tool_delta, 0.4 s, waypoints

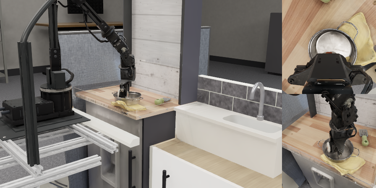R -54 278 1120, 2 98 22, -17 22 -96, 23. Camera 322, 0 25 97, 100 -1 0

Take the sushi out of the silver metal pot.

R523448475502505501489
